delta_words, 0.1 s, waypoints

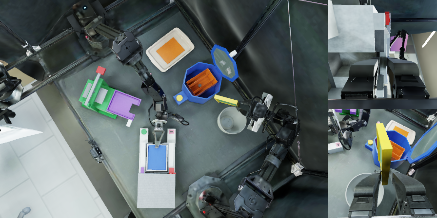R 315 1043 182, -69 59 42, 40 -18 90, 15. L -15 1193 23, -1 0 -100, 0 -100 0, 9. Camera 1283, 1 99 16, 100 -1 0

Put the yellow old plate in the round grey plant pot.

R right 21 down 6 near 31 tipaway 1 cw 4 tipleft 9 close 15 L right 0 tipaway 0 close 9
